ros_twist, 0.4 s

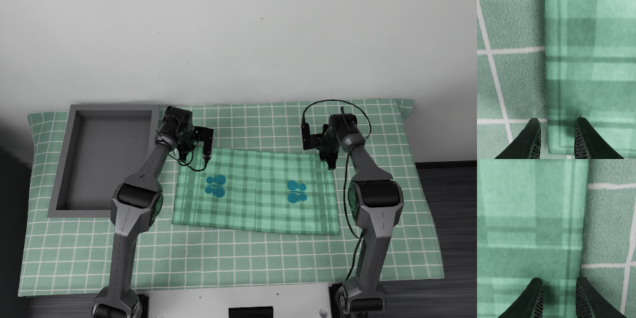R 433 -293 18, 2 -2 -100, 100 -2 2, 21. L 485 142 23, 10 1 -100, -99 13 -10, 20. Camera 13 3 1046, 38 -2 -93, -5 -100 0

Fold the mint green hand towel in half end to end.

right_twist: {linear: {x: 0.000, y: 0.003, z: -0.002}, angular: {x: 0.00, y: 0.00, z: 0.00}}
right_gripper: {position: 0.000}
left_twist: {linear: {x: 0.000, y: 0.000, z: 0.000}, angular: {x: 0.01, y: 0.00, z: -0.01}}
left_gripper: {position: 0.000}
